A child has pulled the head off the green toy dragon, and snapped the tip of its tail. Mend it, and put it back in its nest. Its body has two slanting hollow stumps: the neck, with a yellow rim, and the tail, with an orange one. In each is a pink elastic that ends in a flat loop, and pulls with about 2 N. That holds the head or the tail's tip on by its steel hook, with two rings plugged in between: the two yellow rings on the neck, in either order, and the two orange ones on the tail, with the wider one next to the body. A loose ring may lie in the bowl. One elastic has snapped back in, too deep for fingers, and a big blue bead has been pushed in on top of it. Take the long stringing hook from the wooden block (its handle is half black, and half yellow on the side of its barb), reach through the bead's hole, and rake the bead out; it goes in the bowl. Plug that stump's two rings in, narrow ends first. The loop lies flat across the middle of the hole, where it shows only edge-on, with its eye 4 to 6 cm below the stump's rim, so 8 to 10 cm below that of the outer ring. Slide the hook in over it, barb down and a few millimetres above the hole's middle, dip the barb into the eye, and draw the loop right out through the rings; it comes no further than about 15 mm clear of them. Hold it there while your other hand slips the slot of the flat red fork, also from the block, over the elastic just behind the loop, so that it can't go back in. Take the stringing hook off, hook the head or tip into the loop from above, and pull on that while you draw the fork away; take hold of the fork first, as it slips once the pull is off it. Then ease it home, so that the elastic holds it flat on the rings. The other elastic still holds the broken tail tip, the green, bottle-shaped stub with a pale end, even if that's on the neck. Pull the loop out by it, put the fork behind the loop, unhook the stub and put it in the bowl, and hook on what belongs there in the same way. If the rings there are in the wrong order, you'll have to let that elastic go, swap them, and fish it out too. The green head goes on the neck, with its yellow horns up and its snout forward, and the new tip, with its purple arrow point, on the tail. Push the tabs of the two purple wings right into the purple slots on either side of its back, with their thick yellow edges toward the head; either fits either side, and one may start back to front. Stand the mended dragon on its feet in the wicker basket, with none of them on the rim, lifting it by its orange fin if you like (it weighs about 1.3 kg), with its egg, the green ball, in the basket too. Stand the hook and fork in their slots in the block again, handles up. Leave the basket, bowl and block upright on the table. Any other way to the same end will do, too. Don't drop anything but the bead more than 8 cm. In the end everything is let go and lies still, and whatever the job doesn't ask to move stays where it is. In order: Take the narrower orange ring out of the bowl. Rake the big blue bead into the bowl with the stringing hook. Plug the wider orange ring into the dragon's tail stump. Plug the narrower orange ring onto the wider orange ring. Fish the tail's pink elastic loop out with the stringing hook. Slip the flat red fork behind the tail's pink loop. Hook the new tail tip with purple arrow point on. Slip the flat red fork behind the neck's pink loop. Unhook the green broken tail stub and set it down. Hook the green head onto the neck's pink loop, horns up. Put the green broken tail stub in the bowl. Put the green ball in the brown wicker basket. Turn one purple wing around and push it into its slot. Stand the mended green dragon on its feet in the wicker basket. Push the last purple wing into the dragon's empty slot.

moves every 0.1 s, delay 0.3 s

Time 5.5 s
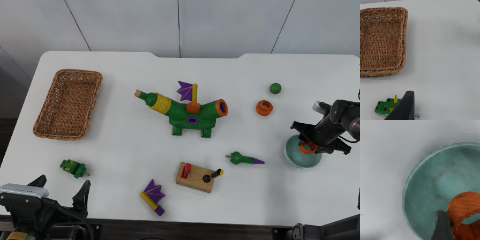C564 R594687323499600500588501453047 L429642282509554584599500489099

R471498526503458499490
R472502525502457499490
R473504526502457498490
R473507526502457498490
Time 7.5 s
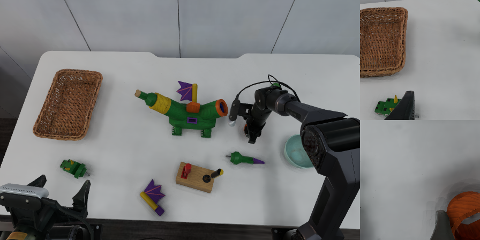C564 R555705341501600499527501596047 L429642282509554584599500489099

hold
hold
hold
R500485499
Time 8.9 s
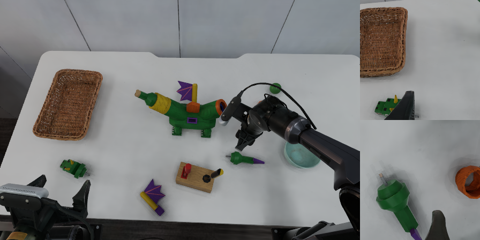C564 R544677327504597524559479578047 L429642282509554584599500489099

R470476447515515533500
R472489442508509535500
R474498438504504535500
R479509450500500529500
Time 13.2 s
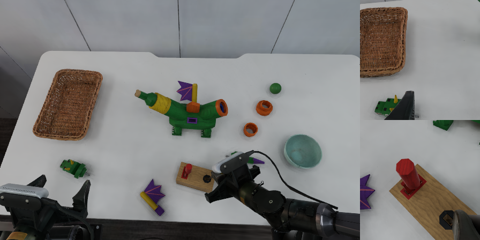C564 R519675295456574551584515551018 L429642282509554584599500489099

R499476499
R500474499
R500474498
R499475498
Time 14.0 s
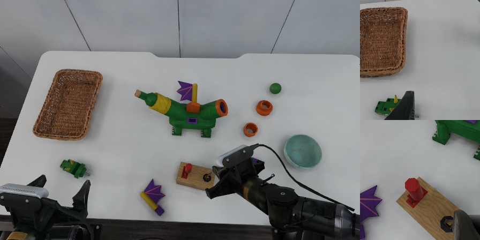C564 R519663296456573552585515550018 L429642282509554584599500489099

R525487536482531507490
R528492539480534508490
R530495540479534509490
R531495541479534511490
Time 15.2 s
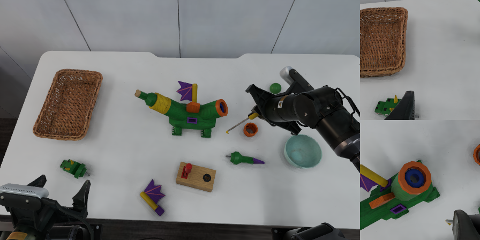C564 R550648335478589541570543444018 L429642282509554584599500489099

R506511523497510514490
R492513512499504507490
R485512507500501503490
R483513506
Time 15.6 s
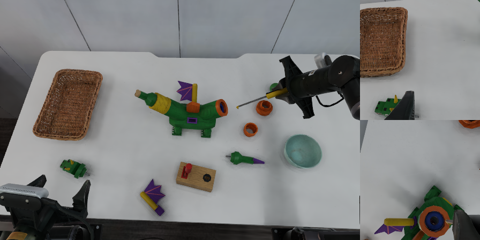C564 R564649349468587538540549422018 L429642282509554584599500489099

R488511505
R494508504
R498506504
R499505504
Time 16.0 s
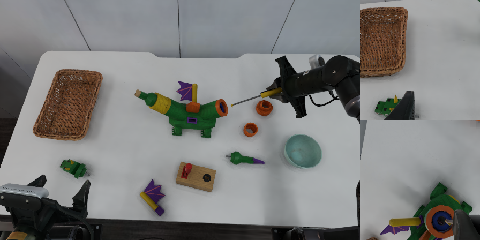C564 R561652351465586538537549421018 L429642282509554584599500489099

R498504503
R498502501
hold
hold
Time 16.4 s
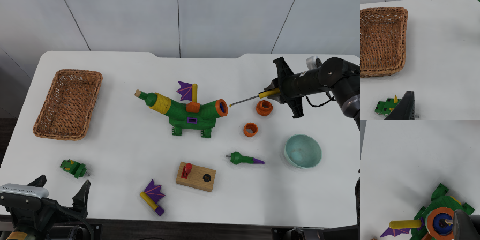C564 R560653351466586538536549421018 L429642282509554584599500489099

hold
hold
hold
R498501500
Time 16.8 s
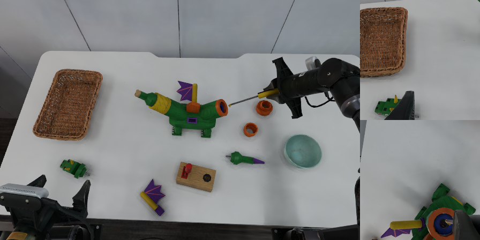C564 R560654352465586538536550421018 L429642282509554584599500489099

R495502500501499500490
R493503500
R492503500502500500490
R492503500
R493503500502500501490
R496500500
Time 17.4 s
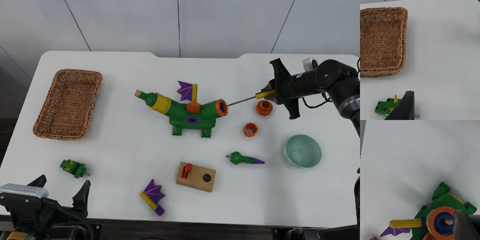C564 R558655351465585538536550422018 L429642282509554584599500489099

R499498500
R500497500
R500497500
R500496500
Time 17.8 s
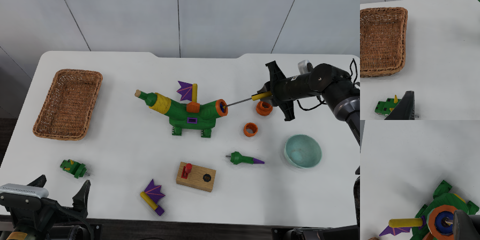C564 R556657351464585539536551422018 L429642282509554584599500489099

R500496500
R500496500
R500497500
R500497500
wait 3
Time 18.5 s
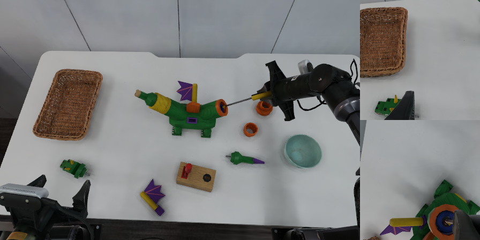C564 R556656351464584540536552422018 L429642282509554584599500489099

hold
R498502500
R497504501
R496506501
R495508500
R494509500
R495508500
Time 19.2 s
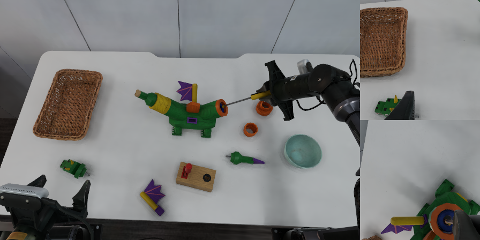C564 R555656351464584540536553423018 L429642282509554584599500489099

R496509501
R496511501
R496511501
R495512501
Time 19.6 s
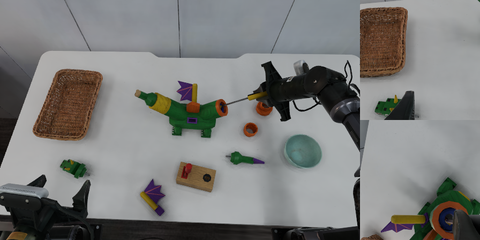C564 R553657352464584541537553424018 L429642282509554584599500489099

R495512501498502499490
R496511501
R496512501
R495512501
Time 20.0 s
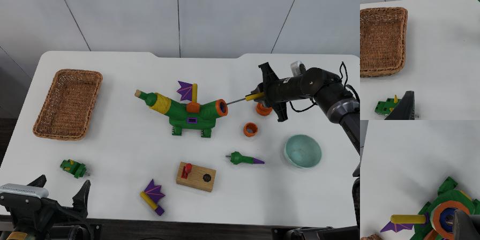C564 R551658352464584541537554424018 L429642282509554584599500489099

R496512501
R498510500
R500508500
R501507500
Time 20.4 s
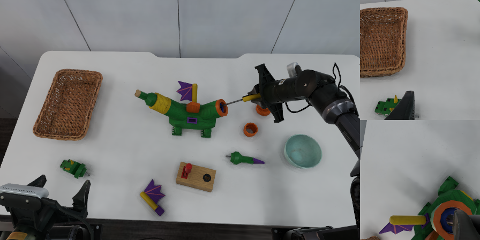C564 R549660352464584541537553424018 L429642282509554584599500489099

R501507501
R501507501
R501506500
R500504500
R500502500
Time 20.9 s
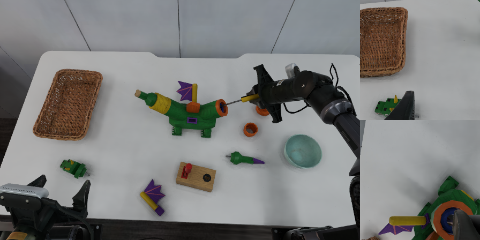C564 R549661352464584541536553423018 L429642282509554584599500489099

hold
hold
R500500497
R500500495
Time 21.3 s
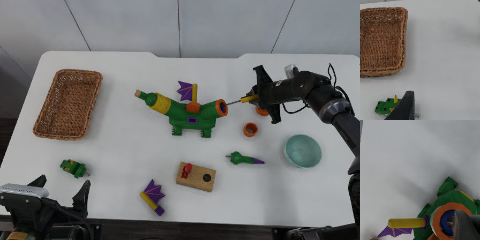C564 R549662352465584541535552422018 L429642282509554584599500489099

R500500494
R500498494
R500496493
R500496492
R500497494
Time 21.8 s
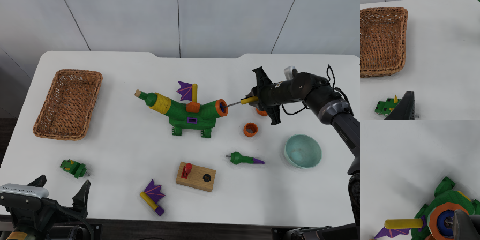C564 R549663351465585540535551422018 L429642282509554584599500489099

R501497496
R501497498
R501496498
R503495498
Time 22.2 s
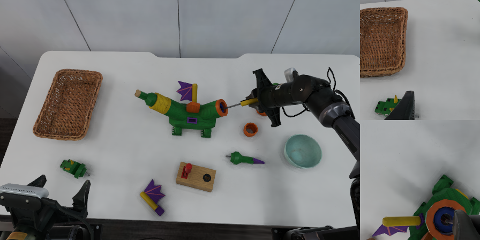C564 R549662350465585540535552422018 L429642282509554584599500489099

R505493498
R506493498
R507492497
R508490498
R507491499
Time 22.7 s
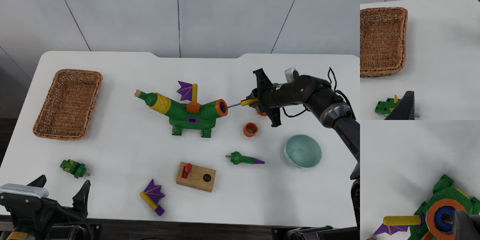C564 R549662349465584540535552422018 L429642282509554584599500489099

R506490499
R507489498
R506490498
R507490498
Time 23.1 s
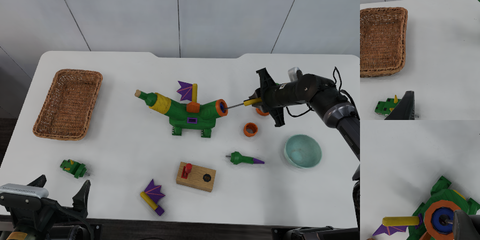C564 R551661349465585540536551422018 L429642282509554584599500489099

R507490498
R506490498
R506490498
R506489498
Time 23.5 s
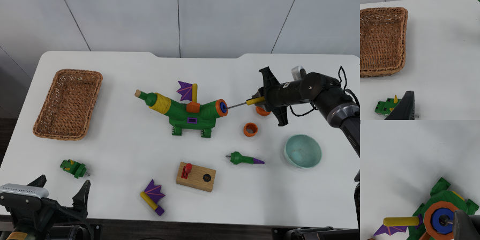C564 R553659349465585540536552422018 L429642282509554584599500489099

R505490498
R503492498
R501493498
R500494498
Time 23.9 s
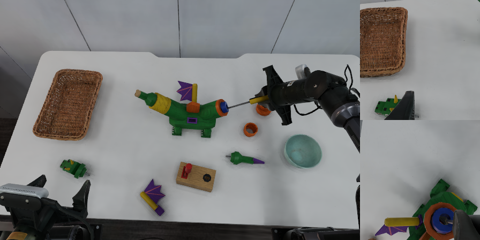C564 R555658349466585540536551422018 L429642282509554584599500489099

R500494498
R500495499
R500496500
R500497501
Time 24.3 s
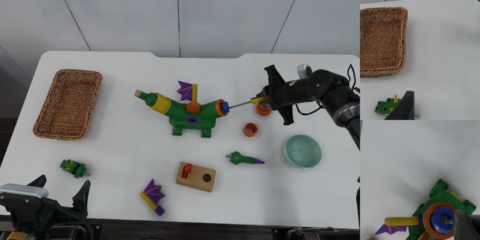C564 R555657349465585540536551422018 L429642282509554584599500489099

R500498502
hold
hold
hold
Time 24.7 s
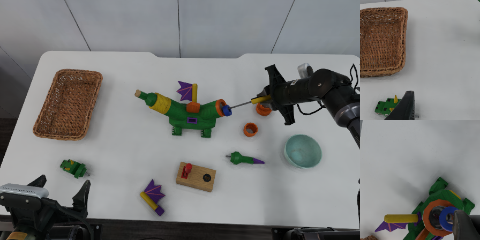C564 R555656348465585540537551423018 L429642282509554584599500489099

hold
R502503504
R504506508
R500509508
R495512506
R491513505
R489514503
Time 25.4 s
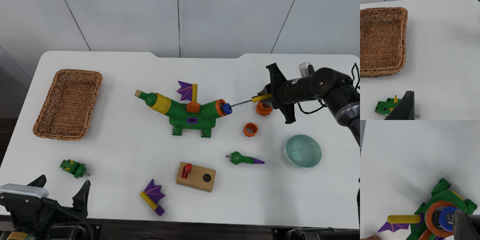C564 R556656350465584540536552423018 L429642282509554584599500489099

R493517501499500505490
R498520500499500510490
R503522500499500515490
R506522500500500517490
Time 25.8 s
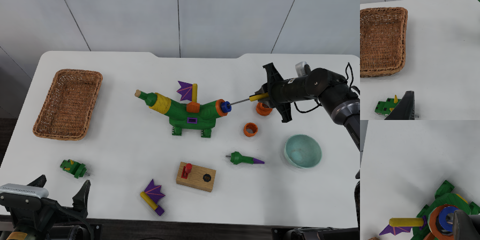C564 R554658351464584541536553424018 L429642282509554584599500489099

R508522500501499518490
R507521499501499519490
R507520495501500519490
R506519492501502519490
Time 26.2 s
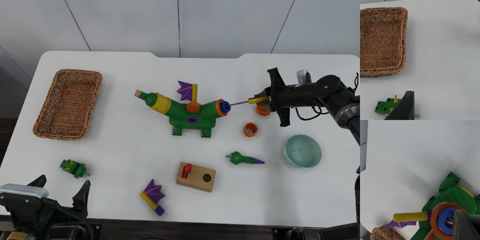C564 R556663351449575543525560424018 L429642282509554584599500489099

R506516489502505518490
R506514486502508517490
R506513485502510517490
R506513484502511516490
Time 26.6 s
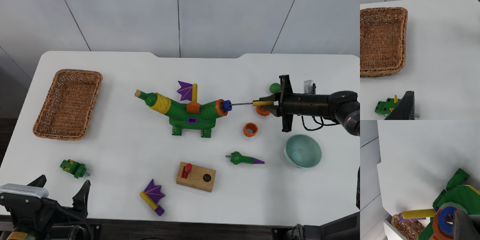C564 R561668351439564547511566425018 L429642282509554584599500489099

R506512484502511516490
R507512485503511516490
R503508489502507512490
R498504493501503508490
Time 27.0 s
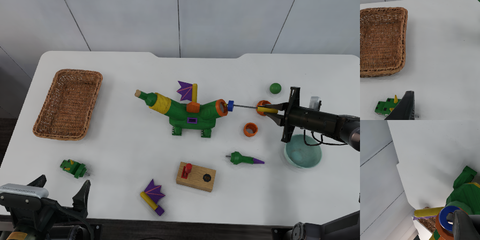C564 R565672346436552557491568428018 L429642282509554584599500489099

R495501496500500505490
R494502496499498504490
R494503495499498504490
R494503495499498504490
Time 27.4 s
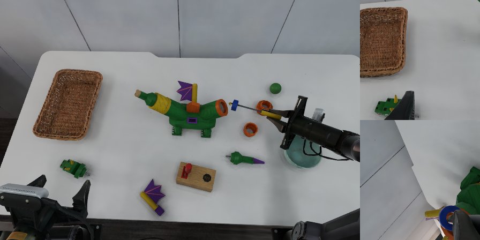C564 R568674344438544564478569431018 L429642282509554584599500489099

R495502496499499503490
R497501498
R498500499
hold
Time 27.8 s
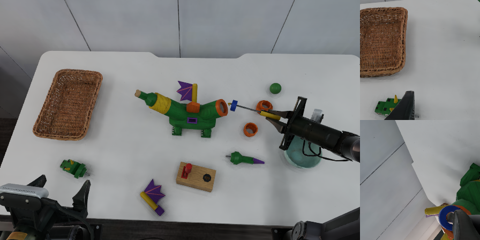C564 R567675343436543564477568431018 L429642282509554584599500489099

hold
R511506490495506503490
R523512480490512506490
R531515472488517508490
R533513469489518508490
R531510467492517506490
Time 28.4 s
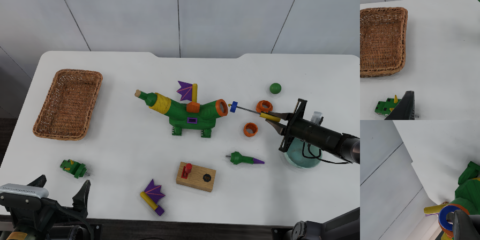C564 R568676341437543564473565430018 L429642282509554584599500489099

R530508466493517506490
R529507464494517505490
R528507463495517504490
R527507462496517504490
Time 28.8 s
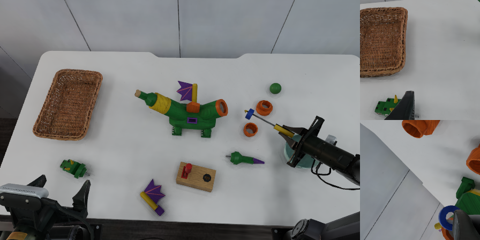C564 R581682329449546573449551431018 L429642282509554584599500489099

R526507461496516503490
R525507461497516503490
R524506460497516502490
R523506460497517502490
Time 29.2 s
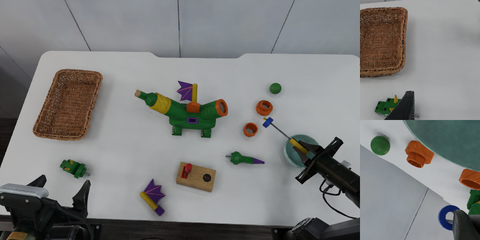C564 R591685316464548580430543443018 L429642282509554584599500489099

R522506460497517503490
R522506460497518503490
R521507460497518503490
R511505473498511502490
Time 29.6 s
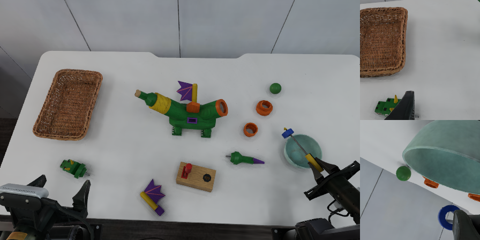C564 R601687302481550585418539459018 L429642282509554584599500489099

R501503487499503501490
R496502496
R495502499
R495502499
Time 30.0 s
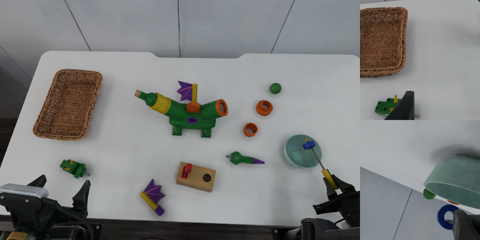C564 R608688292495551586411537473018 L429642282509554584599500489099

R495501499
R496501499
R498501499
hold
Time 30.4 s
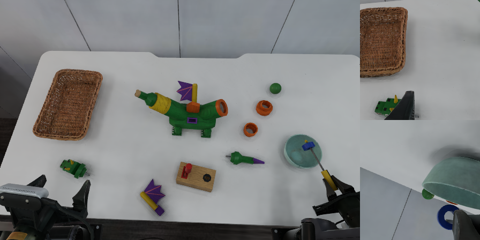C564 R608688292495551586412537472018 L429642282509554584599500489099

hold
hold
hold
hold
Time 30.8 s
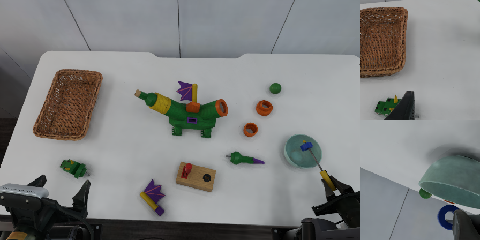C564 R607688292493552585412537471018 L429642282509554584599500489099

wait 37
R504497503500495493490
R509494505500490485490
R512492507499486479490
R516491508499485476490
R516490508499485475490
R516490507499485475490
R517490507499485475490
R517490507499484475490
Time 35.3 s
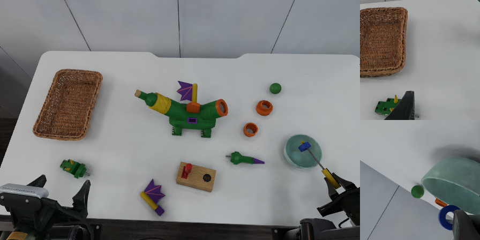C564 R609686294491554584425551459018 L429642282509554584599500489099

R515490508500484475490
R513490509500483475490
R511490510501483475490
R510489510502483475490
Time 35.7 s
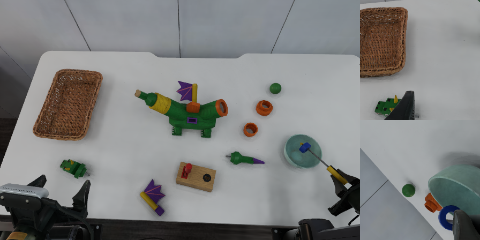C564 R613683297490557582447567447018 L429642282509554584599500489099

R509489510503483475490
R509489511503483475490
R509488511504482475490
R510487512504483476490
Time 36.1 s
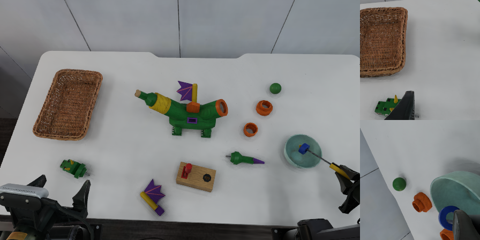C564 R615681300488558580479578441018 L429642282509554584599500489099

R509487512504483476490
R506487512504482476490
R503487512504481476490
R501487512505481476490
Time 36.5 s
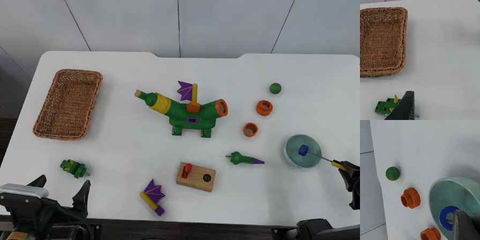C564 R616679302486559580505581441018 L429642282509554584599500489099

R499488512505481477490
R498488511504480477490
R498487512504480477490
R498488512504480477490
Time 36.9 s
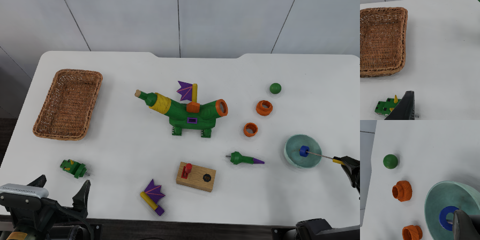C564 R615677306483559579537578449018 L429642282509554584599500489099

R496489511504481476490
R494490510503481476490
R494491510502481476490
R493492510501481476490
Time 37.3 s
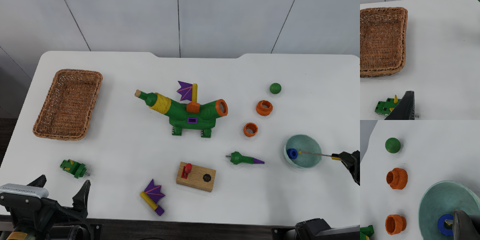C564 R614675308480560577560570460018 L429642282509554584599500489099

R494492510501482476490
R494492510501482475490
R498493507501488482490
R502493505501493488490
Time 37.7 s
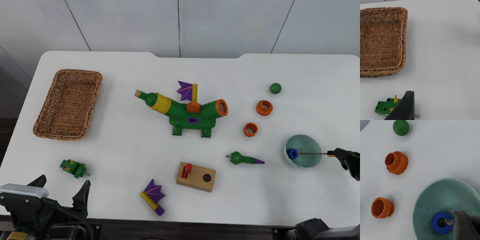C564 R609674311478564574580555476018 L429642282509554584599500489099

R504494503501498493490
R505494503501499495490
R505494503502499495490
R504494503502499496490
